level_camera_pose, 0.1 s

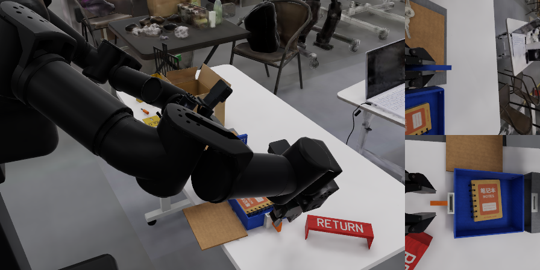R 196 692 656, -12 94 32, 93 -1 37, 32. L 88 634 909, 70 66 28, 36 1 -93, 9. Camera 761, 0 56 83, 100 0 0
R549673414488594532593499537032 L522659477570566528536501407009

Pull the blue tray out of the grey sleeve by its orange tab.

L524657474571565528537501407000
